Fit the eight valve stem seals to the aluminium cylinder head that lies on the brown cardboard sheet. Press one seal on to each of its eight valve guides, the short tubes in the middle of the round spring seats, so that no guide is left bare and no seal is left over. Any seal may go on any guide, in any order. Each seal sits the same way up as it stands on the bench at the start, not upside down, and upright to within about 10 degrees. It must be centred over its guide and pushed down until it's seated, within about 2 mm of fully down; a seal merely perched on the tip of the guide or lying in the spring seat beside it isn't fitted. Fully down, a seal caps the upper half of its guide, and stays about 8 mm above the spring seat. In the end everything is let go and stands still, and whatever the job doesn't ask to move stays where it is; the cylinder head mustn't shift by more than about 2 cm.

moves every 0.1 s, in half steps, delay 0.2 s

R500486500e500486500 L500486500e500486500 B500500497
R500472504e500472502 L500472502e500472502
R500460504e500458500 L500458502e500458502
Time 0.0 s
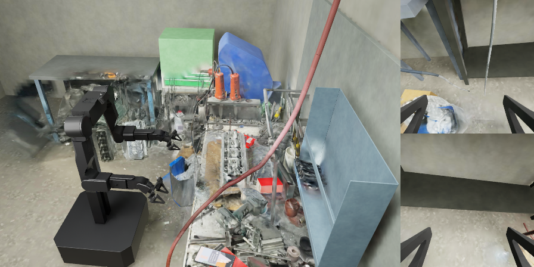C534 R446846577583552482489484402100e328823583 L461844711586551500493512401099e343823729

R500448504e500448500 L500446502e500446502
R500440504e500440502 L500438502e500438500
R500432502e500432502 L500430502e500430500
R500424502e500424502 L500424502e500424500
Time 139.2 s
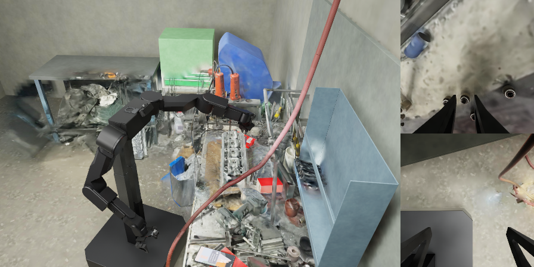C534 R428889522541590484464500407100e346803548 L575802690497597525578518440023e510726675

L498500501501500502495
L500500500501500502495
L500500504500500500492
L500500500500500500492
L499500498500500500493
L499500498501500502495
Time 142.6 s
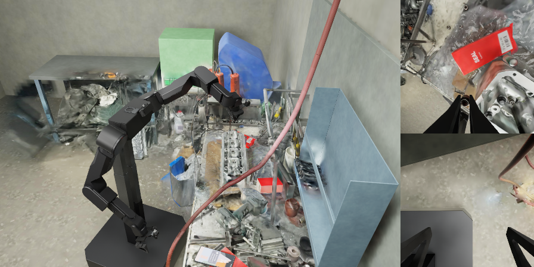C534 R428889522541590484464500407100e346803548 L552752653508597524546518413011e498685685

L493496447500512500500
L494498440499514498500
L491498420499518498500
L492496441500514500500
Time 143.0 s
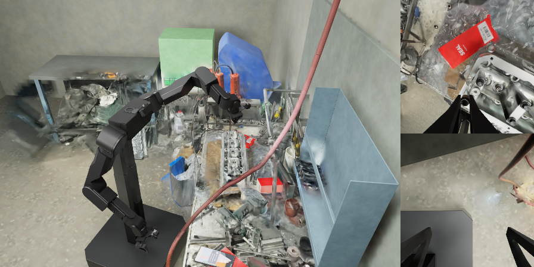C534 R428889522541590484464500407100e346803548 L551750642512597523537517409011e500684679

L495496446500512500500
L496496439499514498500
L494498423499518498500
L495496442499514498500
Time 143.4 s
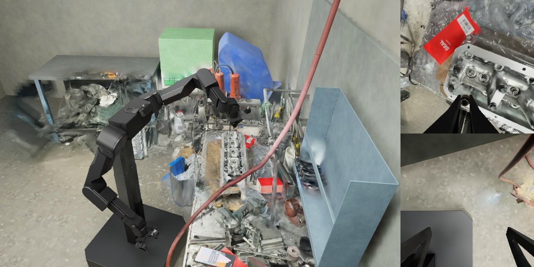C534 R428889522541590484464500407100e346803548 L550750630515596522528517406011e502684672

L499494447499510498500
L501494440497512499500
L498496422499516498500
L497496441499512498500
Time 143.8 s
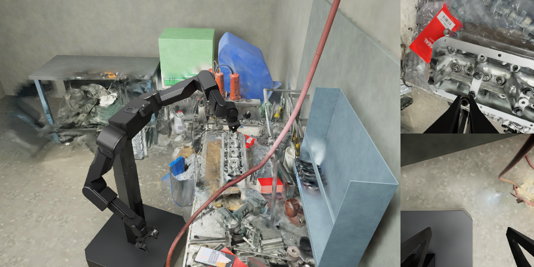C534 R428889522541590484464500407100e346803548 L548751619517596520519517403011e504684664

L499494447499508498500
L503494441497506499500
L500494423497508499500
L498494443497506499500
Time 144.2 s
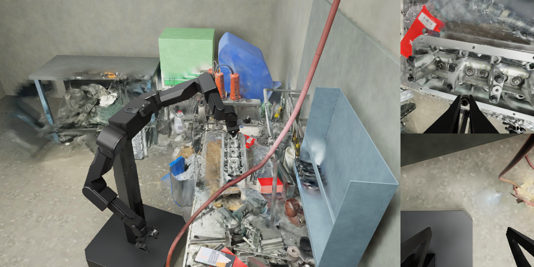C534 R428889522541590484464500407100e346803548 L547751607519596519511517402011e505684656

L500498449499504498500
L502502444498502501500e496500446
L501504448
L503520463
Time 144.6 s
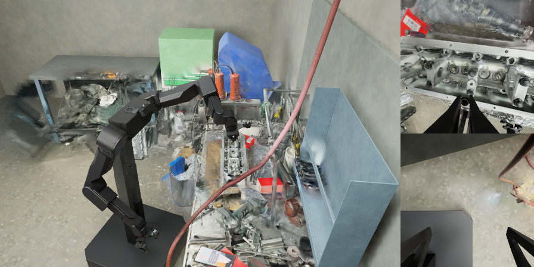C534 R428889522541590484464500407100e346803548 L546751595520596518506517402011e505685646

L510542481501500497500
L509564496
L508564505
L505552509
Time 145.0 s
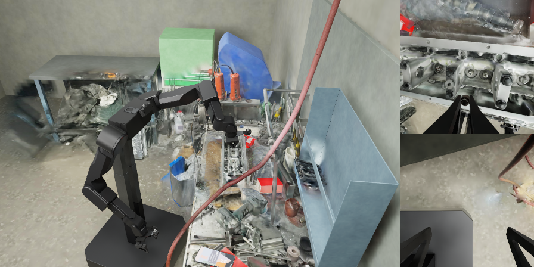C534 R428889522541590484464500407100e346803548 L546758588519597518503517402011e507689639

L505542509
L508532514
L507526512
L506520510
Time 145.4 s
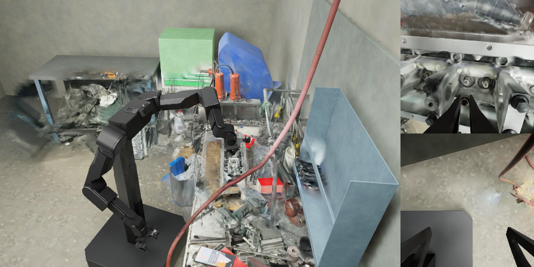C534 R428889522541590484464500407100e346803548 L546769588519597518503517402011e509698639

L505514509
L507512508
L507510508
L507506508
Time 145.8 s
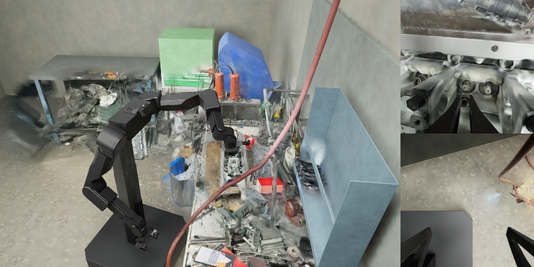C534 R428889522541590484464500407100e346803548 L546774589519597517503517402011e511702640

L507504508
L510506509
L508506510
L508502510
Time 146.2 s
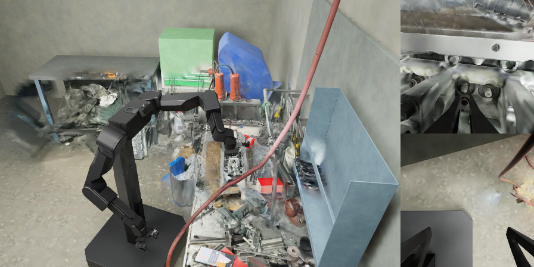C534 R428889522541590484464500407100e346803548 L546776589519597517502517402011e511704640

L510496509
L509494507
L509494507
L510494509
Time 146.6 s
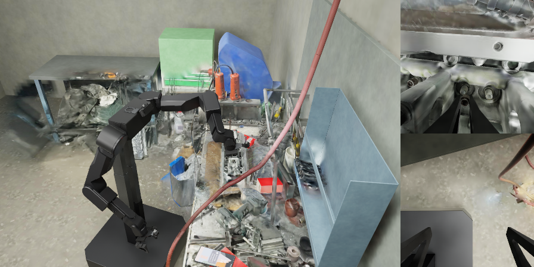C534 R428889522541590484464500407100e346803548 L545777589519597517502517402011e511705640

L507496506
L506496504
L502496499
L502496499
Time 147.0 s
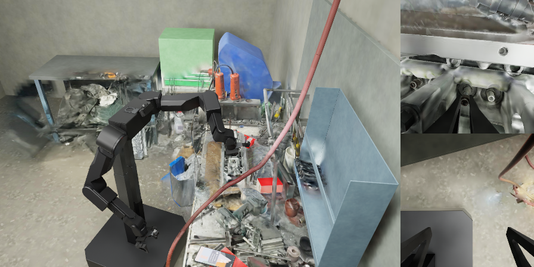C534 R428889522541590484464500407100e346803548 L546777590519597517503517402011e511705641

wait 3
L503498501
L504500500
L504500500
L505502502
hold
hold
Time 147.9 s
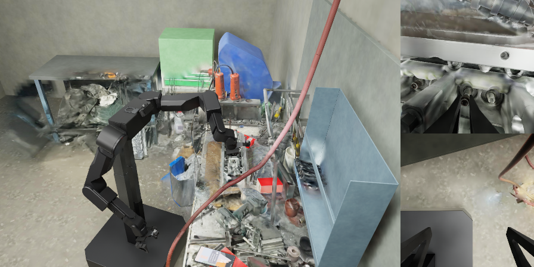C534 R428889522541590484464500407100e346803548 L547777590520596517505517402011e511705641

hold
hold
hold
hold
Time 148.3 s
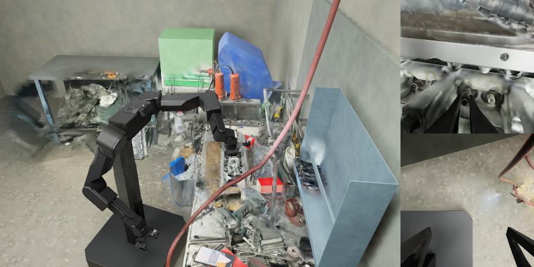C534 R428889522541590484464500407100e346803548 L547777590520596517504517402011e511705641

hold
L496504501
L496506501
L494508502
L496508501
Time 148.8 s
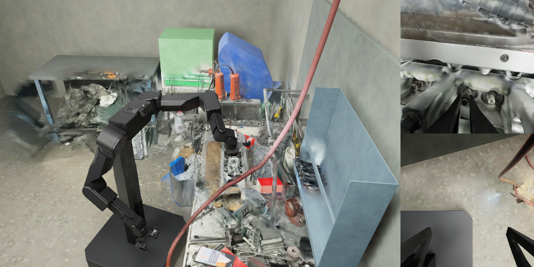C534 R428889522541590484464500407100e346803548 L547777590520596517504517401011e511705641

L496508500
L494510500
L494510500
L494508502
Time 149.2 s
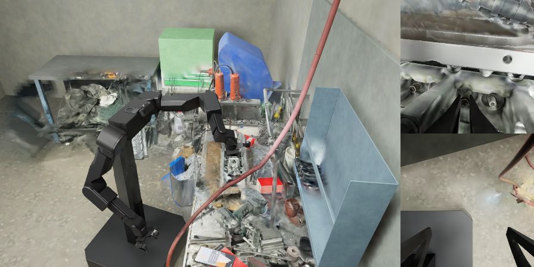C534 R428889522541590484464500407100e346803548 L547778590520596517504517401011e512706641

L494508502
L496510501
L494508502
L494508502
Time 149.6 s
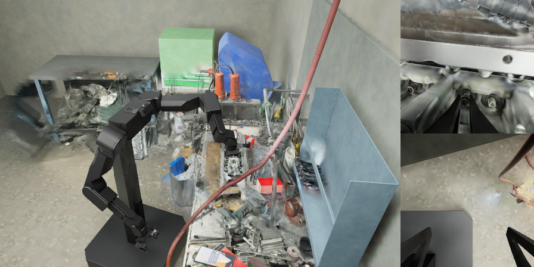C534 R428889522541590484464500407100e346803548 L547779590520596517504516401011e512707641

L494508502
L494508502
L494508502
L494508502
L494508502
L494508502
L496502501
L496498501
L494494502
L494490500
L494488500
L494490500
L494490500
L494490500
L496490500
L500490500
L501492497
L502492499
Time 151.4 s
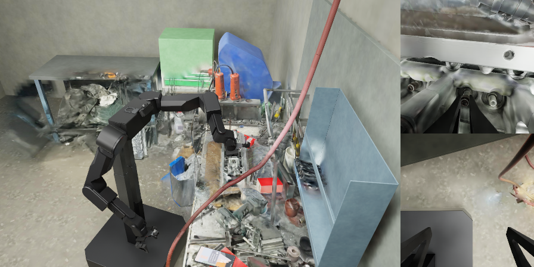C534 R428889522541590484464500407100e346803548 L547779590520596517504517402011e512706641

L501492497
L499494498
hold
hold
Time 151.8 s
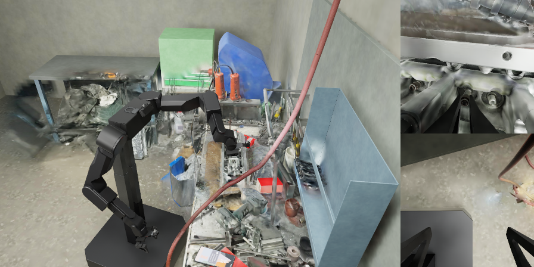C534 R428889522541590484464500407100e346803548 L547778590520596517504517402011e512706641

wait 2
L500500500
L502500499
L501502497
L501504497
L500506500
L500508500
L498512501
L498512501
L496514501
L497516499
L496516500
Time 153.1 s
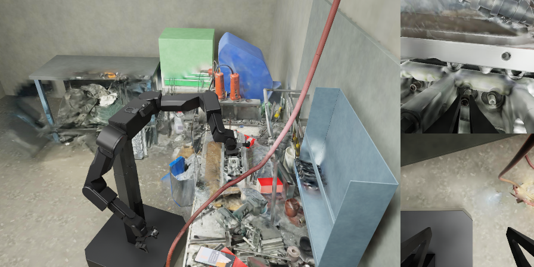C534 R428889522541590484464500407100e346803548 L547778590521596517504517402011e512706641

L496514500
L497512499
L497512499
L497512499
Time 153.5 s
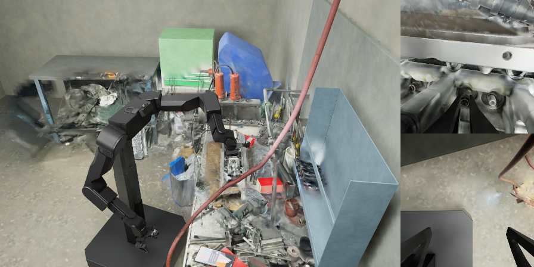C534 R428889522541590484464500407100e346803548 L547778590521596517504517402011e512706641

L497510499
L498508501
L499506503
L499500503
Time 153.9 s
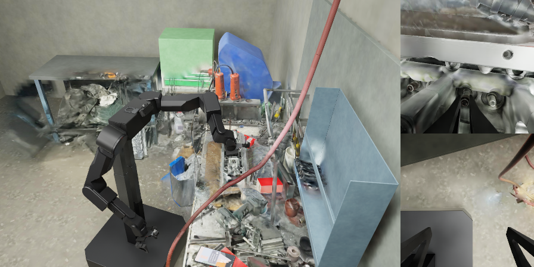C534 R428889522541590484464500407100e346803548 L547779590520596517504517401011e512707641

L498494501
L500488500497500499500
L502484499
L503484501
L503486501
L503486501
L503486501
